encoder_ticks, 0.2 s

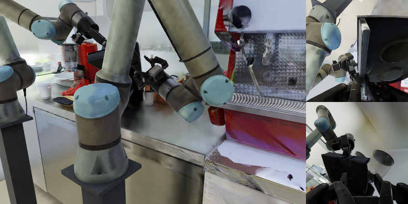R joints 34 -76 136 -27 -46 -67, 312 -218 273, 24 88 40, 64 -45 62, 57. L joints 35 -104 133 -171 -116 -7, 294 -65 329, 6 -83 -56, 88 31 -36, 9. Camera -353 -775 370, 77 57 -28, 60 -80 0
2439,1187,3590,1743,1523,1289,57,2445,866,3559,97,728,1966,9

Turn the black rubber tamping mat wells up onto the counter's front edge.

2447,1224,3600,1716,1528,1473,57,2415,856,3552,79,786,1765,0
